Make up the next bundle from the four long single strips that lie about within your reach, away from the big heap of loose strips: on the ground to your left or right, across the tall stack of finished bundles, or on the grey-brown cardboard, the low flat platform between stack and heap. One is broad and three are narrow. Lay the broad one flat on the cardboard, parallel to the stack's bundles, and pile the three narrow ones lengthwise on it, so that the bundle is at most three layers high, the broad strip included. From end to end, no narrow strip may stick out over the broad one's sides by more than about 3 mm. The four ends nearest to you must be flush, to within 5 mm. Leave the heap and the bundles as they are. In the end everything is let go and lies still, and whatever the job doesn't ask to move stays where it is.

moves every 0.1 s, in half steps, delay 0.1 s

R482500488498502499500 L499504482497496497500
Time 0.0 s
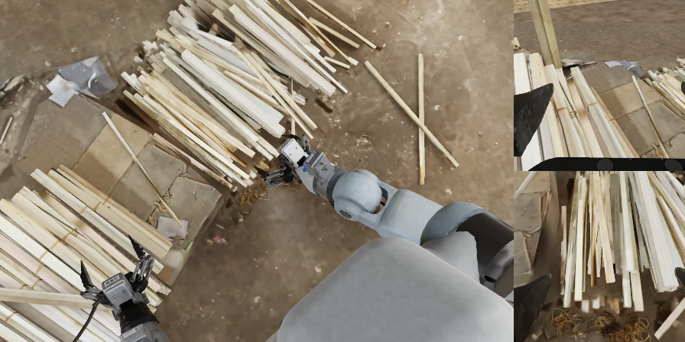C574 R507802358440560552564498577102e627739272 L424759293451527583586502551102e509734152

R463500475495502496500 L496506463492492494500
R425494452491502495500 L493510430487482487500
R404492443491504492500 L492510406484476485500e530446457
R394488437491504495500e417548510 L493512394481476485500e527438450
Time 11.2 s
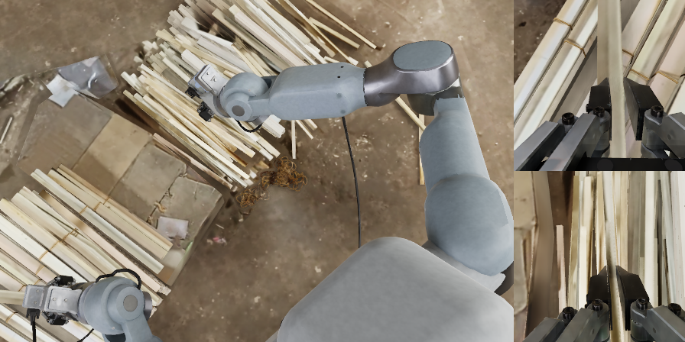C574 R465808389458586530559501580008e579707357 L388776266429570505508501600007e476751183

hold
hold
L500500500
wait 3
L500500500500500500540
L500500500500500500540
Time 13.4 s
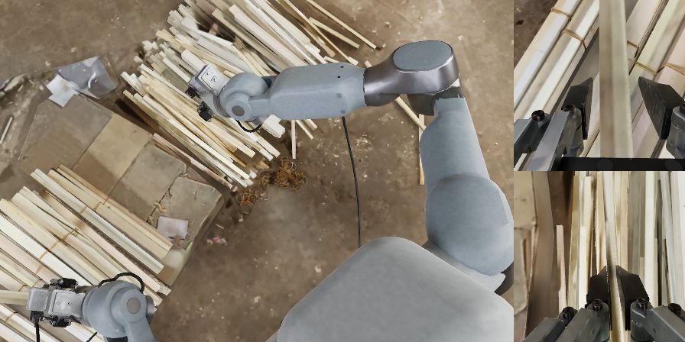C574 R465808389458586530559501580008e579707357 L388781265428569506509500600040e475750179

L500510497
L500504497
hold
hold
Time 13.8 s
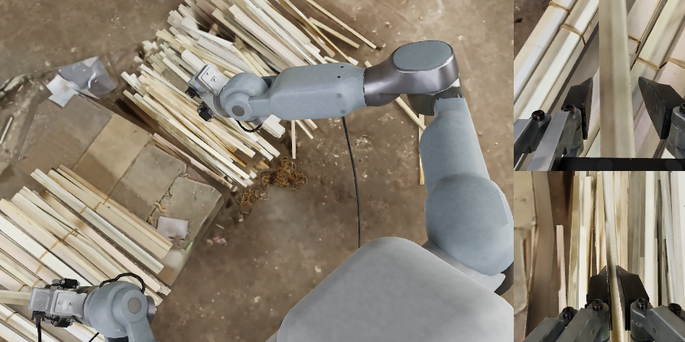C574 R465808389458586530559501580008e579707357 L388783265428570506509500600040e474749179

L498502499499500502460
L498502499500500500460
L500502500500500500472
L500502500500500500475
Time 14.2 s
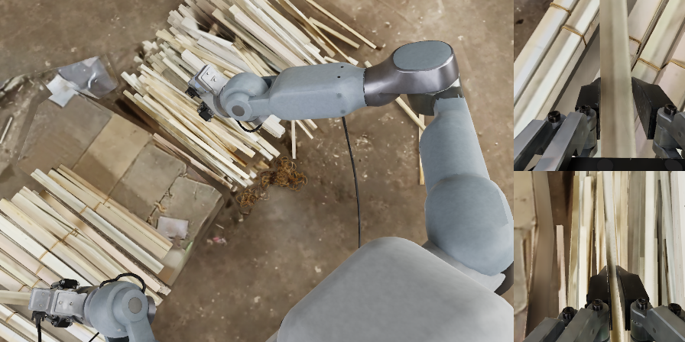C574 R465808389458586530559501580008e579707357 L387783265428569506509501600026e474749179

L500502500500500500475
L500502500500500500475
L500494500
L500488500
L500470500
L499454502
L497462503
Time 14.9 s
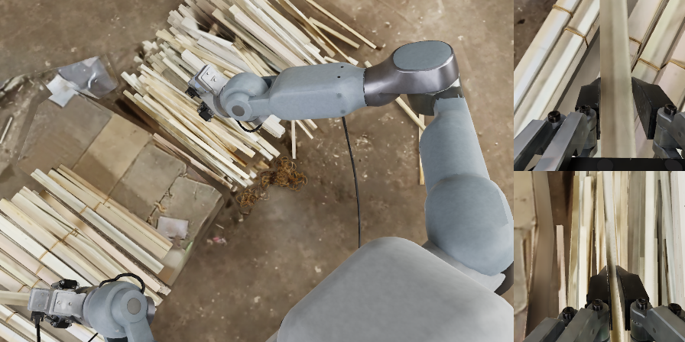C574 R465808389458586530559501580008e579707357 L388780265429570506509502600026e474749179

L497482503
L497494500
L497494500
L497494500
L498494499
L500496500
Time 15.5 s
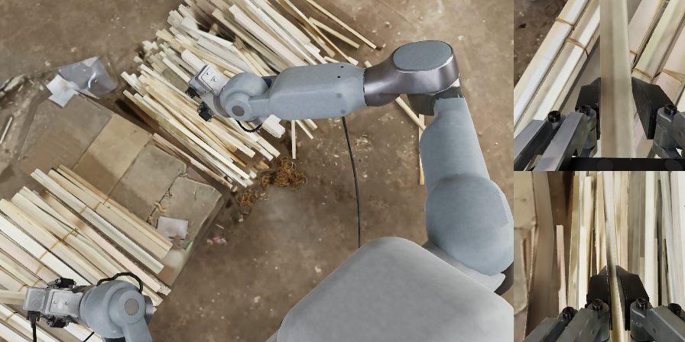C574 R465808389458586530559501580008e579707357 L388777265428569506509501600026e474750180

hold
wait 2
L500494523498504499490
L499488543500508497490
L503482585501514496490
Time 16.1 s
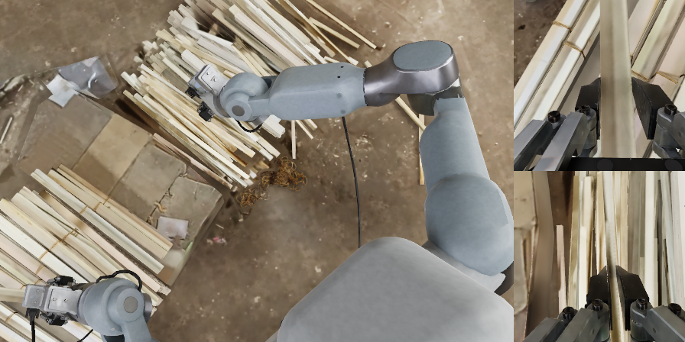C574 R465808389458586530559501580008e579707357 L388776268429570507511501599026e472750183

L506478613498520496490
L517480632498522496490e434496585
L521486630497522495490e448494589
L529494626497520495490
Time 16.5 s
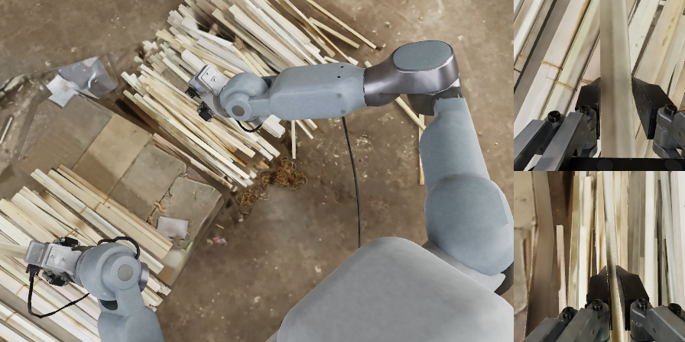C574 R465808389458586530559501580008e579707357 L390772290433572516524501597026e465751198

L540504625499518494490
L550522620498518496490e475490569
L550534616498518496490e462480557
L552556604495518496490
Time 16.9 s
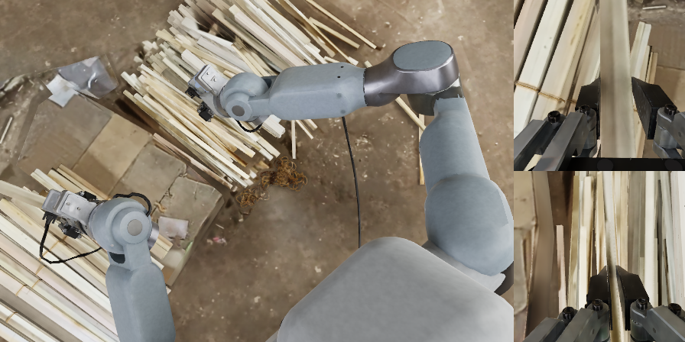C574 R465808389458586530559501580008e579707357 L398773315438575524536501593026e462751215

L555572594497516497490
L555594578497512497490e483488530
L552606566497510495490e477484525
L544612551494510498490
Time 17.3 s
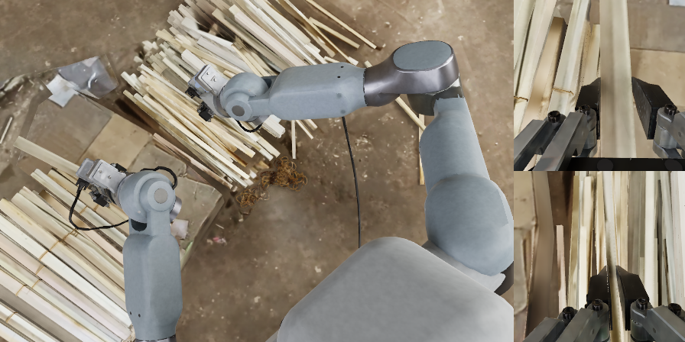C574 R465808389458586530559501580008e579707357 L409788333443577530546500589026e459749223

L545614547496510499490
L540614540497508497490
L528610533497506497490e498490532
L508594522e489488530
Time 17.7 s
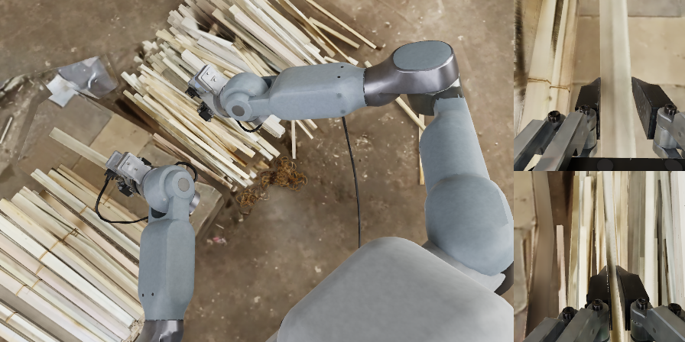C574 R465808389458586530559501580008e579707357 L418809344446578532551499586026e460748229

L497578513
L493552505
L493534499
L494514501e487492503
